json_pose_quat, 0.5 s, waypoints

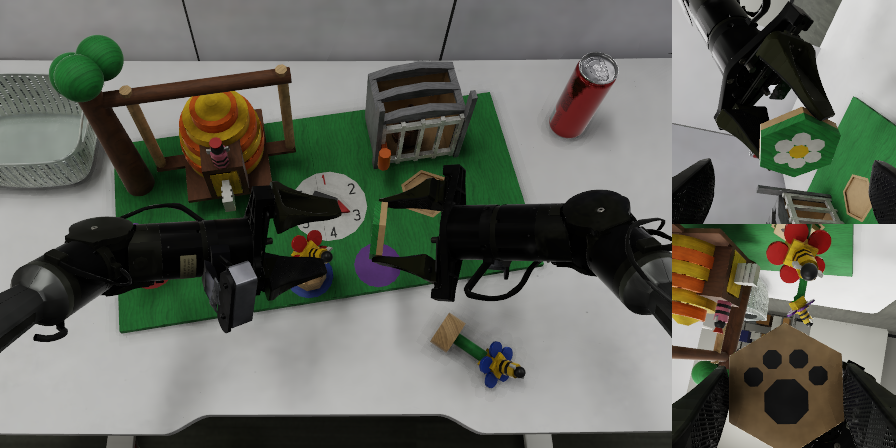R 294 -64 213, 20 86 -48, -97 11 -20, 59. L 273 12 239, 21 -94 -27, -38 17 -91, 81. Camera -1 -8 889, 41 1 -91, 2 -100 0
{"right": {"position": [0.294, -0.064, 0.213], "rotation": [0.434, -0.611, 0.605, 0.269], "gripper": 0.059}, "left": {"position": [0.273, 0.012, 0.239], "rotation": [0.033, 0.219, -0.765, 0.605], "gripper": 0.081}}

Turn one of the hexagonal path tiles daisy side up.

{"right": {"position": [0.280, -0.058, 0.225], "rotation": [0.448, -0.553, 0.631, 0.309], "gripper": 0.018}, "left": {"position": [0.272, 0.013, 0.239], "rotation": [0.034, 0.220, -0.764, 0.605], "gripper": 0.082}}
